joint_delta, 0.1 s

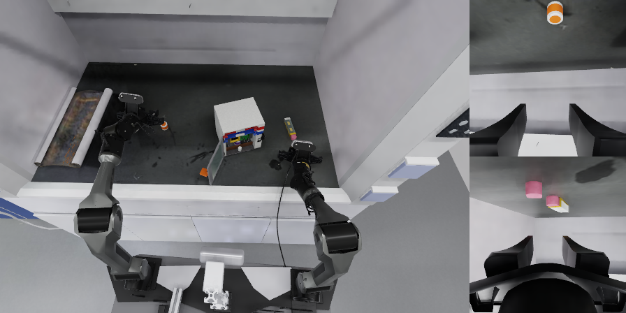R joints 11 99 -53 39 -23 -30, 483 -270 84, 93 -9 -37, 10 99 0, 37. L joints 7 101 -92 -22 32 26, 522 309 202, 84 -11 -53, 12 99 0, 46. Camera -86 -37 940, 51 2 -86, 6 -100 1

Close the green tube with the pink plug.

R490525481515496483501 L500500500500500500501
